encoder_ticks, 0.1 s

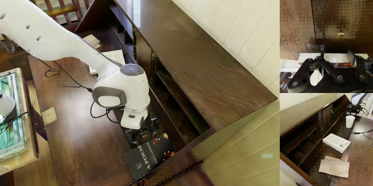R joints -21 41 -19 -94 -8 145 61, 561 -478 42, -2 -34 -94, 100 2 -3, 64. Camera 435 -695 778, 24 50 -84, 90 -43 0
1813,2518,1831,980,1962,3697,2745,64

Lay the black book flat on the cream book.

1746,2526,1860,1070,2002,3633,2669,64
